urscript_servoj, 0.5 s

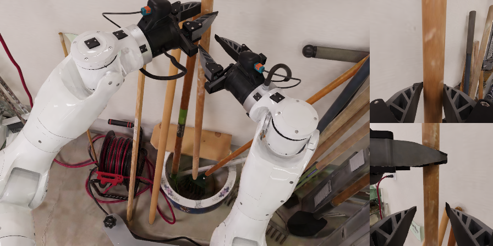R joints -50 -97 98 -102 -21 53 60, 587 -49 1179, 74 67 -5, 67 -74 -5, 45. L joints 20 -63 -48 -86 -70 38 -1, 617 -35 1250, 67 -74 -7, -74 -67 5, 28. Camera 100 -62 1784, 44 7 -90, 15 -99 0
servoj([-0.8697, -1.6965, 1.7166, -1.7728, -0.3594, 0.9283, 1.0504]) # right
rq_move(124) # right
servoj([0.3561, -1.1025, -0.8319, -1.4951, -1.2141, 0.6693, -0.0199]) # left
rq_move(174) # left

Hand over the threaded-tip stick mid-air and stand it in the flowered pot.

servoj([-0.8125, -1.7539, 1.7021, -1.6338, -0.3679, 0.8404, 0.9791]) # right
rq_move(127) # right
rq_move(255) # left
